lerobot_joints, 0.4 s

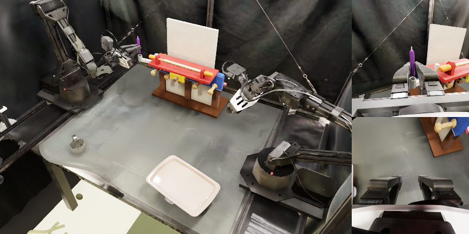R joints -18 -55 51 0 58 -1, 64 -266 214, 18 55 -82, 96 -28 2, 29. L joints -5 -12 66 110 92 -148, 194 225 262, 92 -33 23, -35 -93 6, 11. Camera -682 -461 855, 64 36 -68, 49 -87 0
{"right_j1.pos": -17.7, "right_j2.pos": -54.8, "right_j3.pos": 51.5, "right_j4.pos": 0.1, "right_j5.pos": 57.9, "right_j6.pos": -1.3, "right_grip.pos": 48, "left_j1.pos": -4.6, "left_j2.pos": -12.2, "left_j3.pos": 65.8, "left_j4.pos": 110.4, "left_j5.pos": 92.1, "left_j6.pos": -148.2, "left_grip.pos": 18}

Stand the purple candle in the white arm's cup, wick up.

{"right_j1.pos": -17.7, "right_j2.pos": -54.8, "right_j3.pos": 51.5, "right_j4.pos": 0.1, "right_j5.pos": 57.9, "right_j6.pos": -1.3, "right_grip.pos": 49, "left_j1.pos": -3.7, "left_j2.pos": -9.5, "left_j3.pos": 66.9, "left_j4.pos": 112.0, "left_j5.pos": 94.5, "left_j6.pos": -152.4, "left_grip.pos": 0}
